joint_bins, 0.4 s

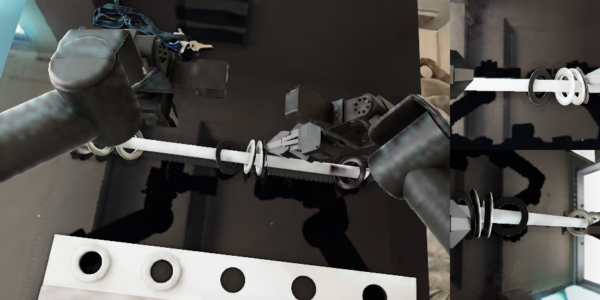R joints -37 -32 50 -84 -2 24 63, 456 -66 59, -3 63 -78, 100 2 -2, 0. L joints -54 38 -67 -100 -15 55 -77, 461 133 115, -1 -19 -98, -100 0 1, 0. Camera 144 27 857, 35 0 -94, 11 -99 4

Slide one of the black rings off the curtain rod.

129 108 130 99 139 155 133 76 153 139 151 129 148 98 150 76
